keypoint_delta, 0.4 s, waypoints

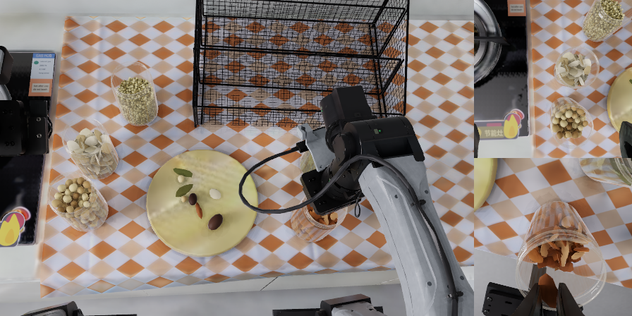R 200 714 216, 0 100 1, 93 0 37, 14. L -273 579 268, 0 90 44, 100 -2 3, 98. Camera 878, 7 93 37, 100 -7 0

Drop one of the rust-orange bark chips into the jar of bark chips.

R502496496506501506495501502 L500500500
